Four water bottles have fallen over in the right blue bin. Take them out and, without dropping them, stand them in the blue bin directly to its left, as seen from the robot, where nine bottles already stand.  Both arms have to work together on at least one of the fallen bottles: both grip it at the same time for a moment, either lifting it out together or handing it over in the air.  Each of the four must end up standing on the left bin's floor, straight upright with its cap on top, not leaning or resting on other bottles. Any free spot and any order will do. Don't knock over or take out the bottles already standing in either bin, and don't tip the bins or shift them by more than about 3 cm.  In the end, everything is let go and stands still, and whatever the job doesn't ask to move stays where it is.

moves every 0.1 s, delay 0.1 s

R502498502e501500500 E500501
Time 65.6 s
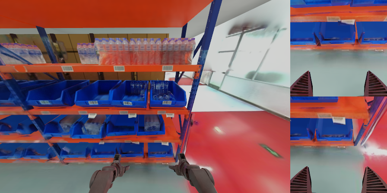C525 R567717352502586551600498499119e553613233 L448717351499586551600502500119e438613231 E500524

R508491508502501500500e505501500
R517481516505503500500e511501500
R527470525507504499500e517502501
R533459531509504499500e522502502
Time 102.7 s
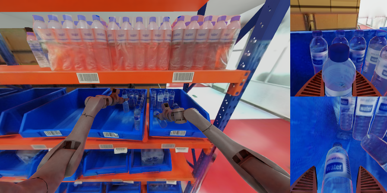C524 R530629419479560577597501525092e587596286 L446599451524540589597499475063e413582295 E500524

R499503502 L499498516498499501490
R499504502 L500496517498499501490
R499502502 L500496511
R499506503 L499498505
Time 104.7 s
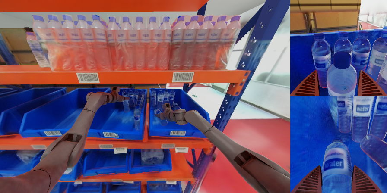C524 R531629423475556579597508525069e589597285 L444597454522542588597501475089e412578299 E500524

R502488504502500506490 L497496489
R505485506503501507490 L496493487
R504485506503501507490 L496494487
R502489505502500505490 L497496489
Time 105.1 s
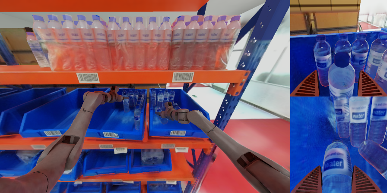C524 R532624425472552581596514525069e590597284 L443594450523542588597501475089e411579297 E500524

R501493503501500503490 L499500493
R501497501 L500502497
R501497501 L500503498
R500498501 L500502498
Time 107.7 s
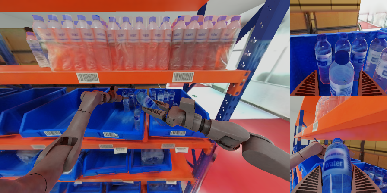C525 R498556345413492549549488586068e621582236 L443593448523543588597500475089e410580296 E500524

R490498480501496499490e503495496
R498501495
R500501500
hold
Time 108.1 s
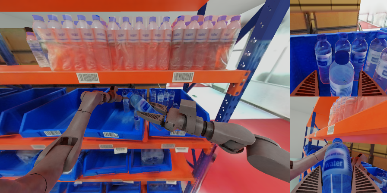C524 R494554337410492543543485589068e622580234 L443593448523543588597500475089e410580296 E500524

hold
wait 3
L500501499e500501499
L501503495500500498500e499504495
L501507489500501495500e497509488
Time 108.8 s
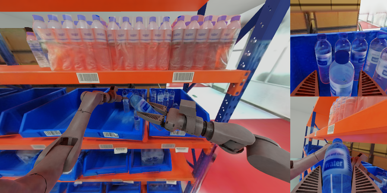C524 R494555337410493543543486589068e622580234 L443594448523543588597500475089e410580295 E500524

L501511483500502493500e494514481
L501513477501502491500e492517474
L500513471501502489500e490520466
L496514465501502488500e489521459
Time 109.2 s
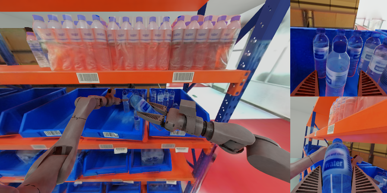C524 R494555337410493543543486589068e622580234 L443597440530539587596488473089e407586287 E500524

L494511460502502488500e488520453
L493507454503502488500e487518446
L491503448503502488500e486515441
L490498443503502488500e486510437
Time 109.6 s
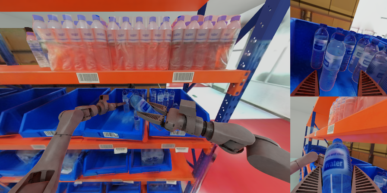C525 R494555337410493543543486589068e622580234 L440599424538530587591472470089e403592268 E500524

L491492439504502489500e486504434
L494487436504503490500e486497432
L498482434503504491500e486489432
L503477433503504492500e487482433
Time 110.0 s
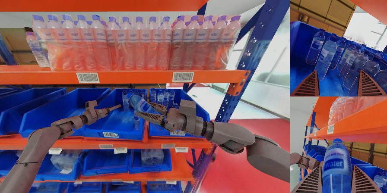C525 R494555337410493543543486589068e622580234 L436592400545518588584460465089e397593243 E500524

L510473433503505493500e488475435
L518471434502506493500e489468439
L525469436500508494500e489463445
L532469439499509494500e490458451
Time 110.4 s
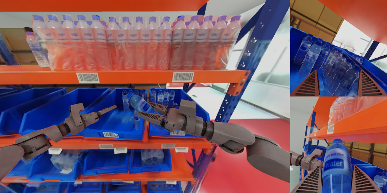C525 R494555337410493543543486589068e622580234 L441577374553508585577452457089e393583219 E500524

L538470442499510494500e491455457
L541473445498510494500e493454463
L543475449496510494500e494453469
L544477453495510494500e494454476
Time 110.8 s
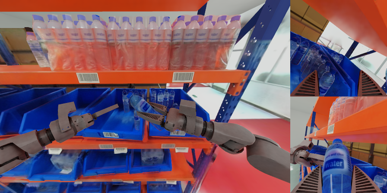C525 R494555337410493543543486589068e622580234 L455563352564504577566445448089e390566203 E500524

L543480458495510494500e495457482
L541483462494509494500e496460487
L537485467494508494500e497465490
L531488473495506495500e498470493
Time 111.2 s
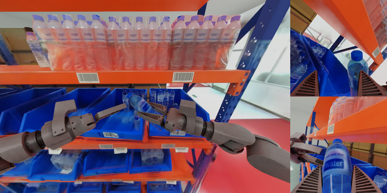C525 R494555337410493543543486589068e622580234 L472555336574503567553436444089e388550196 E500524

L524491479496505495500e498476496
L518493484497504496500e499482498
L510495491498502498500e499489499
L504496497e500495499
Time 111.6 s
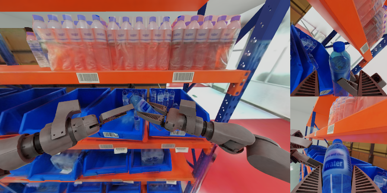C525 R494555337410493543543486589068e622580234 L481552328579502562546430444089e387542195 E500524

L500497500
L499498501
L499498501
L499497501
L499497501
L499498501
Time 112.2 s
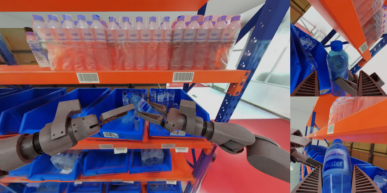C525 R494555337410493543543486589068e622580234 L482551327579502561545430445089e387540195 E500524

hold
hold
hold
R497496497 L502497502500500500516
R493493495 L504495503499500499516
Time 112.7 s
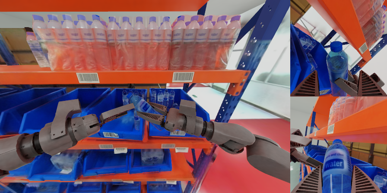C525 R493555337410493543543486589068e622580234 L482551328579502562545430445093e387540195 E500524

R493493494 L504495503499500499509
R494493495 L503495503
R494494495 L503495503
R494493495 L504495503
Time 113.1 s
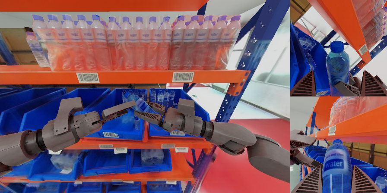C525 R491553335410493543543487589068e623579235 L483549329579502562544429446104e386540197 E500524

R495494496 L503496502
R493492495 L505493504499500499500
R491490494 L507491506
R490490492 L509490507499500499500
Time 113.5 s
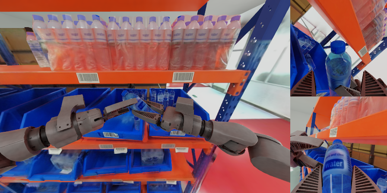C525 R489550333410493543544487589067e623579237 L485547331579502562544428447104e384539200 E500524

R490491492 L510489507
R492492493 L508491506
R495495496 L505495502500501500460
R498498499 L501498500500500500460
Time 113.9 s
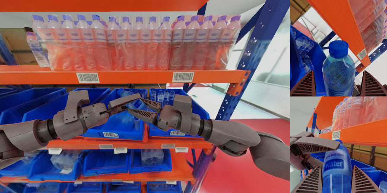C525 R485547331410493543543486589067e624578240 L488544333579502562543427447095e382538204 E500524

L499499500500500500460
L500499500500500500460
L501499499500500500460
L501499499500500500460
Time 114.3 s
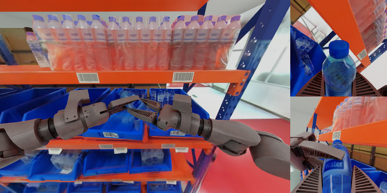C525 R485547330410493543543486589067e624577240 L488544334579502562543427448061e382538205 E500524

L500499499500500500460
hold
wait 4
R500500499500500500539
R500500499500500500539
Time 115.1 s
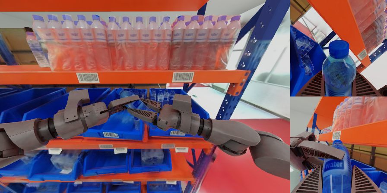C524 R485546330410493543543486589068e624577240 L488544334578502562543427448061e382538205 E500524

R500500500500500500535
R500500499500500500508
hold
hold
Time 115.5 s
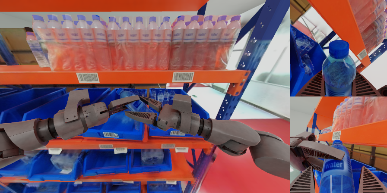C524 R485546330410493543543486589104e624577240 L488544334579503562543426448061e382538205 E500524

hold
R505497499
R509493498
R511493496
R511493496
R511494496
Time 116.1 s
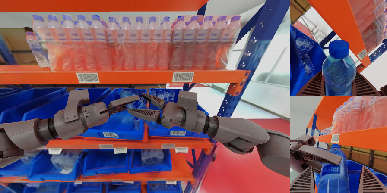C525 R489543330410492543544485589104e624578237 L488544334578503562543426448061e382538205 E500524

R510494496
R508496496
R504499497
hold
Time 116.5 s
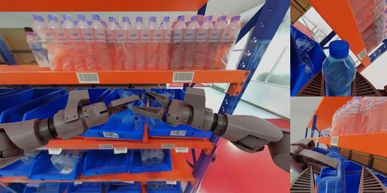C524 R492540329410492543544485589104e623579234 L488544334578503562543426448061e382538205 E500524

hold
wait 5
L498500502e500502500
L490504508502498502490e501508500
L480511516504495505490e502516498
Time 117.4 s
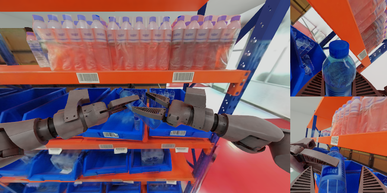C524 R492540329410492543543486589104e623579234 L487544334578502562544427448061e382539205 E500524

L468517525505492508490e503525497
L458520533506489509490e505533499
L449524540507487510490e506540502
L443527546506486510490e508547507
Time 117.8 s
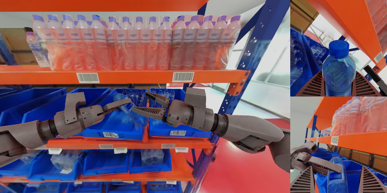C524 R492540329410492543543486589104e623579234 L474552345570506571557436449061e383549205 E500524

L439531552505485511490e509552515
L438533556504484511490e511555522
L441535558503484510490e514556529
L447536561502485509490e516555538
